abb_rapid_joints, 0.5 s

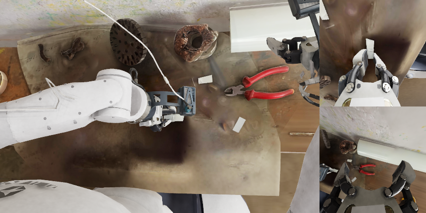R joints -95 -80 116 -118 -60 -33 72, 447 -330 241, 76 24 -60, 29 -96 -1, 126. L joints 48 -77 -3 -77 51 -20 -51, 313 -30 25, 1 -30 -95, -100 -5 0, 14. Camera 150 -199 850, 22 22 -95, 5 -97 -22
T_ROB_R: MoveAbsJ [-94.7,-79.7,116.3,-118.2,-59.7,-32.6,72.2], vmax, fine, tool0;
T_ROB_R: g_MoveTo 126.2;
T_ROB_L: MoveAbsJ [48.5,-76.6,-3.1,-76.7,51.1,-19.6,-51.3], vmax, fine, tool0;
T_ROB_L: g_MoveTo 14.1;

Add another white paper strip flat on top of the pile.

T_ROB_L: MoveAbsJ [48.4,-79.2,-3.1,-74.1,51.1,-19.4,-51.3], vmax, fine, tool0;
T_ROB_L: g_MoveTo 9.2;
